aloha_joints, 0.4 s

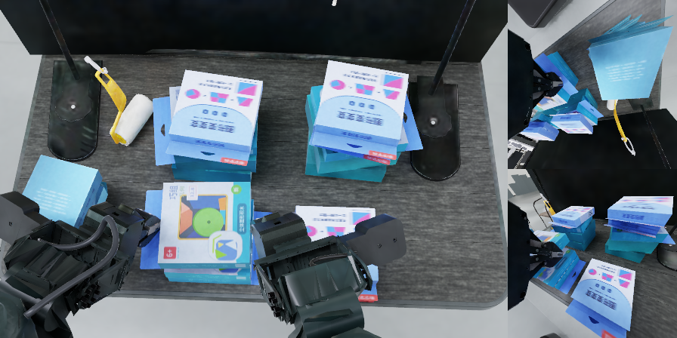R joints -23 -20 70 -103 -121 -50 -50, 448 24 114, 59 27 -76, -73 -23 -64, 0. L joints -18 53 -56 -113 143 -23 37, 453 175 113, 55 -33 -77, 70 -32 64, 0. Camera 163 29 907, 42 1 -91, 2 -100 0
[-0.312, 0.930, -0.981, -1.966, 2.494, -0.408, 0.638, 0.00, -0.410, -0.346, 1.213, -1.789, -2.112, -0.867, -0.866, 0.00]

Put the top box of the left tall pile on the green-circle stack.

[-0.322, 0.875, -1.010, -1.851, 2.483, -0.356, 0.585, 0.00, -0.391, -0.318, 1.201, -1.685, -2.160, -0.809, -0.773, 0.00]
